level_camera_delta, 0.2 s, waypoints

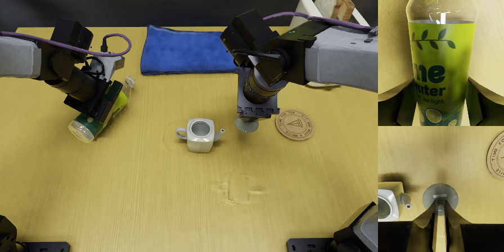R 138 470 353, 4 89 45, 100 -2 -7, 8. L -219 540 409, 21 91 37, 87 0 -50, 62. Camera 569, 1 82 57, 100 -1 0

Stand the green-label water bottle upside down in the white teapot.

R560500530510489504492 L500500500500501500460
